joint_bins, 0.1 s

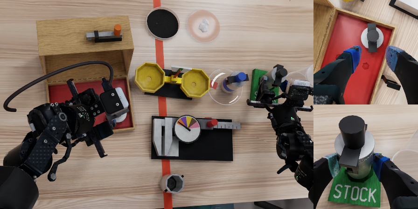R joints 20 32 -50 41 60 -6 21, 387 -270 48, 90 -8 -44, -9 -100 0, 40. L joints -35 -51 67 71 -36 -36 10, 294 145 79, 24 -56 -79, -92 -40 1, 34. Camera 152 207 873, 20 -20 -96, -4 -98 20

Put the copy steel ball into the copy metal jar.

129 125 128 121 127 131 135 0 128 128 128 128 128 128 128 98
